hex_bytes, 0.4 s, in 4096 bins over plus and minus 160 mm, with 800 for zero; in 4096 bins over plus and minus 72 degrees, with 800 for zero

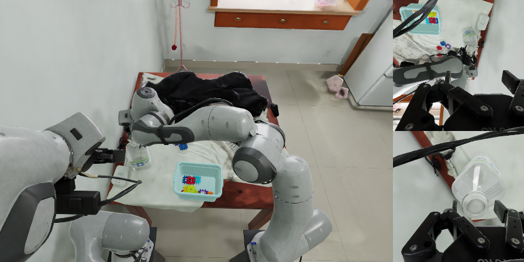R -279 900 555, -31 95 -4, 80 24 -55, 66. L -232 494 268, 1 87 50, -100 0 2, 87. Camera 1118, 1 82 57, 100 -2 0

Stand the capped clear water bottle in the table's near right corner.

7E17FF81E800800800D7580080080080080080001B
